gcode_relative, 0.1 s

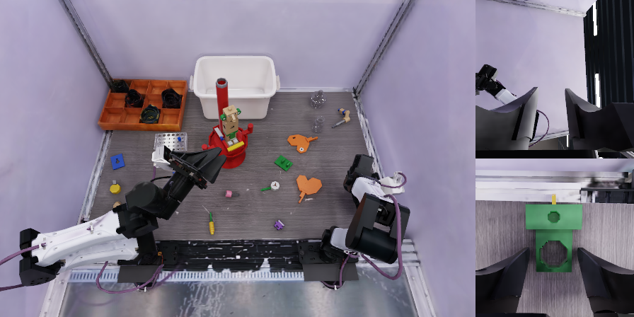R 182 -477 29, 2 -72 -69, -100 -2 -1, 71. L 162 51 401, 79 -58 21, -3 30 95, 38. Camera -171 7 968, 49 -1 -87, -1 -100 0

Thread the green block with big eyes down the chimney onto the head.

T1 G91 G1 X1.1 Y0.4 Z0.1 A0.1 B-0.2 C0.1 S70.1
